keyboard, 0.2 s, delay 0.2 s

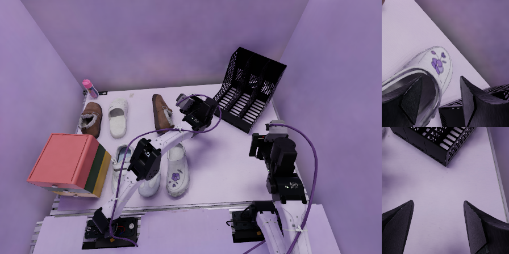R 256 693 358, 4 40 92, 100 -2 -3, 66. L -13 788 642, -42 21 89, 63 -63 44, 50. Camera 924, -2 85 53, 100 3 0

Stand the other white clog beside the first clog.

-
